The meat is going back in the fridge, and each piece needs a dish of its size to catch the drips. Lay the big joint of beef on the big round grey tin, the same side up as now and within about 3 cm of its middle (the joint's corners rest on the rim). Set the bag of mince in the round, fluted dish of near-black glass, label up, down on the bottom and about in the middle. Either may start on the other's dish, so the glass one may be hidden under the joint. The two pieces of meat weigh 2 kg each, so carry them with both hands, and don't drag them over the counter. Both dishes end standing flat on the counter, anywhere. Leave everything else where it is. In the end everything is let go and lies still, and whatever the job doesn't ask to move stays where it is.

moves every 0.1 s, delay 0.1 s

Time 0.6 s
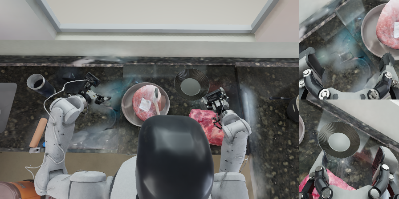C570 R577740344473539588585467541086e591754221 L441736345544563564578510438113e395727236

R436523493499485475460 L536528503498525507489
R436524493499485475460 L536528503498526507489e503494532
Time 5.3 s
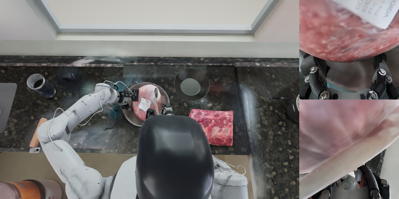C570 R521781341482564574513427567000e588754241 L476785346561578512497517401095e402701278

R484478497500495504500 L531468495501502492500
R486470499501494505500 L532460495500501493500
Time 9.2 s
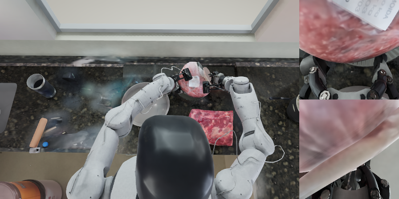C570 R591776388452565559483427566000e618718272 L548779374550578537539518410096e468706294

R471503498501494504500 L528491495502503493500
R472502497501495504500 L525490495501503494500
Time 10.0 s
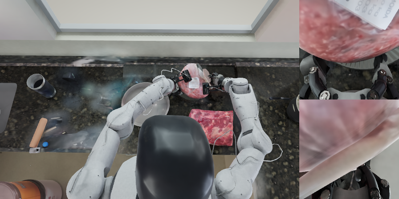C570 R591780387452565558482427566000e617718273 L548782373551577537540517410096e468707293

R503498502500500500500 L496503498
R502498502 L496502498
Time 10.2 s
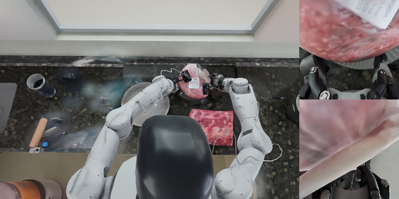C570 R591781387452565558482428566000e616718273 L548782373552577537540517410096e467708293

R499497502 L497502499
R498499500 L498503499
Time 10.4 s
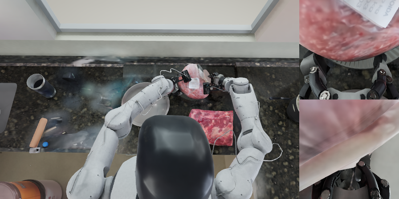C570 R592780388452565558482427566000e616718273 L548782373552577537540516410095e466708293

R498499500 L499503499
R498499500 L499502499
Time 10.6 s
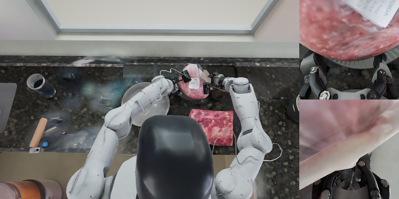C570 R592780388452565558482427566000e616718273 L548782372552577537540516410095e466708293

L498502499
L499502499
L499502500
L499502500
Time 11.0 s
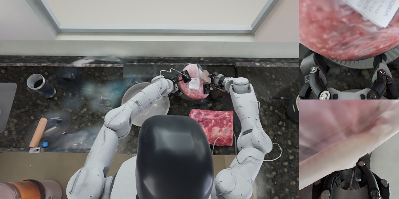C570 R592780388452565558482427566000e616718273 L548782372552577537540516410094e466708293

L499502500
L499502500
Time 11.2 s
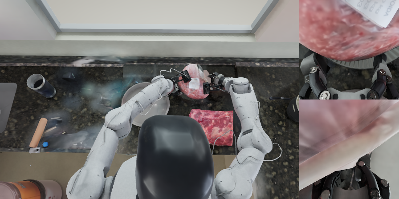C570 R592780388452565558482427566000e616718273 L548782372552577537540516410094e466708293

L499501500
R502495501 L496497499
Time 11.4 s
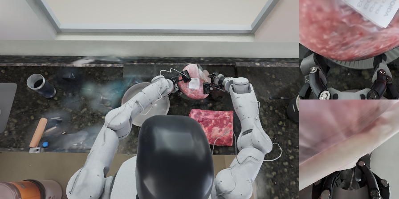C570 R592780388452565558482427566000e616718273 L548782372552577537540516410094e466708293

R505491502 L494492498
R508485503 L493484498500501501500
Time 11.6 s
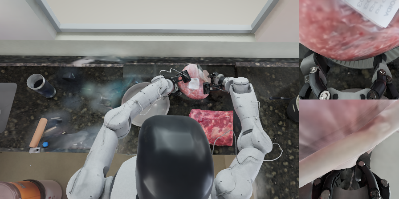C570 R591779388451565558482427566000e616718274 L547782372552577537540516410094e465708293

R511484502 L495477499501502500500
R512480496498505501500 L499466498505511499500
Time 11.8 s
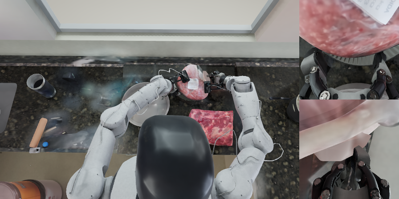C570 R592776388450565558482427566000e617716273 L544780371550579536539516409093e461707295

R513476491496509504500 L499460495508519500500
R517475470493513507514 L500462488509522500500
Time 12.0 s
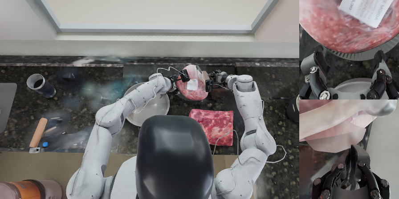C570 R594771387452565559486428568000e620716271 L544774370554577533530519407093e456705296

R522476452490516508508 L504464481508522500500
R523483442489515508520 L508473478507520500500
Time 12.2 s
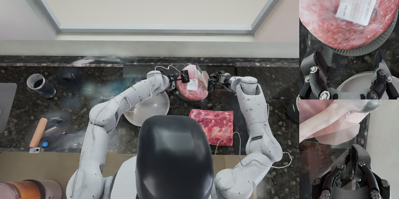C570 R596765380454565560499432573005e626716263 L543767368559576529515525404093e450701297

R520489441489514508515 L510479478507517500500
R521497437488514507537 L511487476506516501500
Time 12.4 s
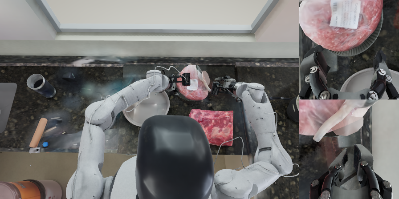C570 R600761369455566560512438577016e632714252 L545762363562574525502530404093e447699298

R521500436487513507529e530445450 L513489475505516500500e494499500
R522504434485512506540e525425459 L513491475505515500500e496500500
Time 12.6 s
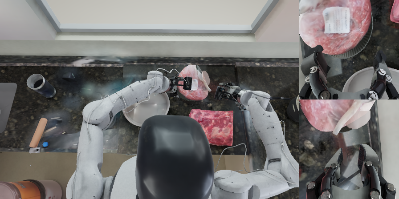C570 R602759357456567559525446580039e638707241 L546760358564574520491533406093e445698298

R524509432483512505529 L514492475505515499500
R523512431482511504535 L515495473505516500500
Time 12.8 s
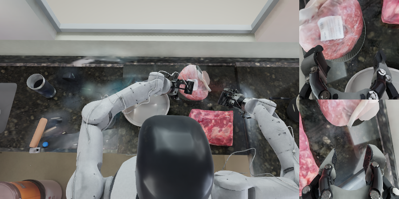C570 R605759344456570557536456582064e642691233 L549759354566574516481537409093e445698298

R522513431481510504522 L514497473505516501500
R522515433481510504515e488436491 L515498473505516500500
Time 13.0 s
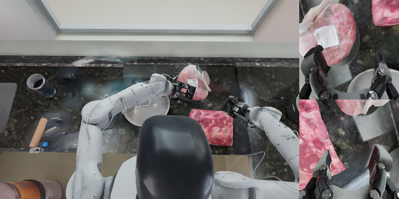C570 R608760330456574551544468584085e642676228 L551759349567573512471540413093e445697298

R522516435481511504506e486448495 L517499472505517500500
R521521434479510503500 L517502471506517500500
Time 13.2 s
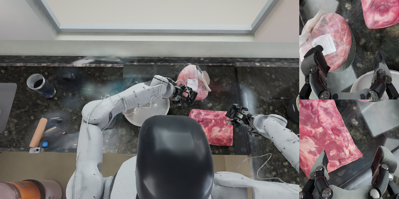C570 R611763317456578545552481583094e640664226 L553759344568573507462543418093e445697299

R519522434479510503500 L518504471506518500500
R518523441480509502500 L517509471506519501500
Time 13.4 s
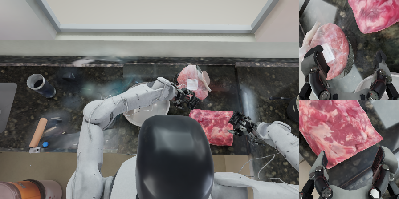C570 R614767304456582536558495581096e638658226 L557760338568573502452547426093e447696299

R516525445480509502500 L517513474506519501500e518491502
R512519464486506501500 L512516481505516501500e519491502
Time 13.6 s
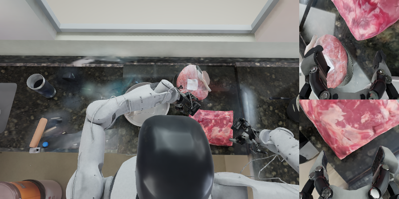C570 R616771293456585528563508577096e636655226 L560763332568573495442549435093e450696299

R509513479492504499500 L508516490505513501500
R506506492496502499500 L504509496503507501500
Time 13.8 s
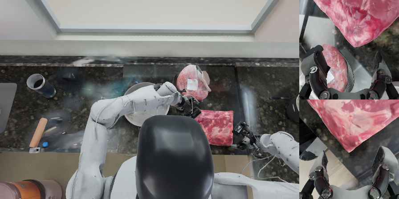C570 R618774286456587522566515573096e636654227 L562766329567574491435551444093e454694299

R504502496 L502502498
R503500499 L502498499
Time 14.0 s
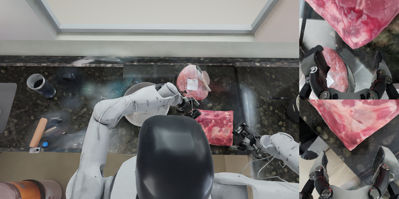C570 R618775285456587521567517572096e636655227 L562768329566575490433552447093e455694299

R503500500 L502498499
R503500499 L502497499
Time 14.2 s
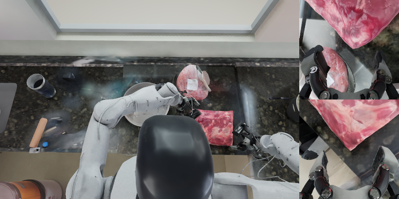C570 R618775285456587521567517572096e636655228 L562768329566575490433552447093e456694299

R503500499 L502497498
R503500500 L501498499
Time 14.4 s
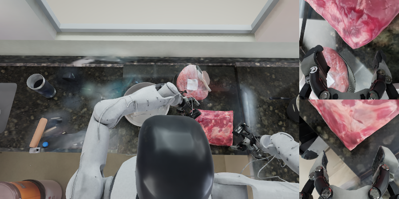C570 R618775285456588520567517572096e636655228 L562768329566575490433552447093e456694299

R502500500
hold
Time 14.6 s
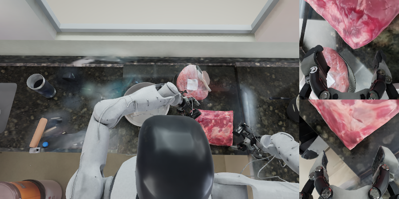C570 R619775285456588520567517572096e636655228 L563768329566575489433552447093e456694299

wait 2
R499508501 L501511499
R498516503 L501521498
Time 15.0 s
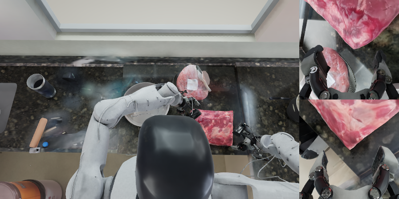C570 R619776285457588520567517572096e637655228 L563768329566574489433552447093e456694299

R497521503 L500529497499499500500
R498522503 L500530498
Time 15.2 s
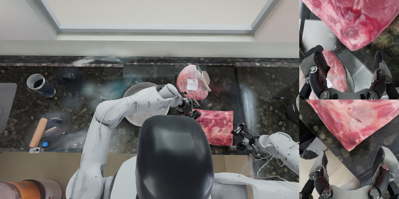C570 R619779285457588520567517572096e638658228 L563772328566574490433552448093e457696298

R498520502 L500527499
R497517503 L501523499
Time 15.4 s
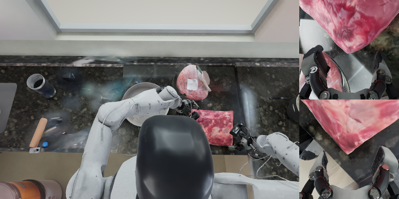C570 R618784286457588520567517572096e639662229 L563778328566574489433552447093e459699298

R497513504 L502519499
R497510504 L503515497
